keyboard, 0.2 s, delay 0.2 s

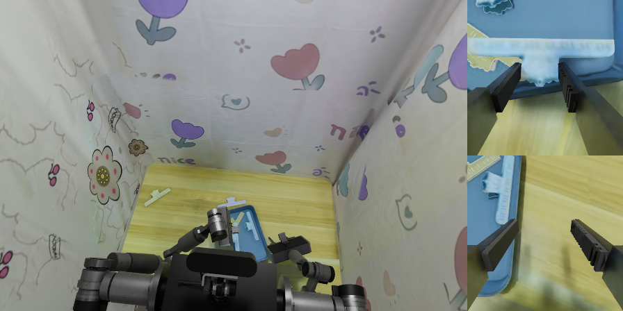R 213 1233 372, -18 79 59, 96 0 29, 52. L 14 1237 371, 20 98 2, 11 0 -99, 35. Camera 1310, 2 84 55, 100 -2 0

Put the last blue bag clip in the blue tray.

R> x1 L> d2 s2 x35
